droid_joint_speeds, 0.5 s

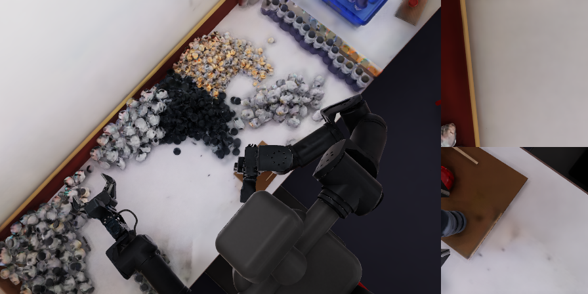R joints -7 -51 68 -125 59 33 75, 203 -164 52, 0 0 -100, 81 59 0, 54. L joints 1 11 -4 -91 8 13 -5, 567 238 168, 96 -13 -24, -15 -99 -3, 107. Camera 175 7 1433, 11 -12 -99, -74 -67 0

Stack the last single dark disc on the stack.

[-0.04, -0.16, -0.09, -0.28, -0.04, 0.04, 0.17, 0.34, 0.00, 0.00, 0.00, 0.00, 0.00, 0.00, 0.00, 0.00]
